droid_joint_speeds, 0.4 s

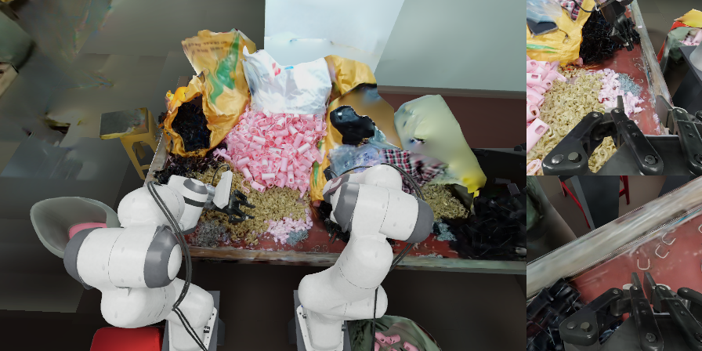R joints -7 11 -13 -149 9 130 2, 282 -334 41, -43 27 -86, 53 85 0, 11. L joints -20 -11 14 -157 -72 119 -40, 341 20 206, -7 -85 -52, -100 9 -1, 43. Camera -143 2 1241, 54 -2 -84, -1 -100 2

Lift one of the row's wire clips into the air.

[0.00, 0.00, 0.00, 0.00, 0.00, 0.00, 0.00, 0.86, -0.02, 0.00, 0.02, 0.00, 0.00, 0.00, 0.00, 0.51]
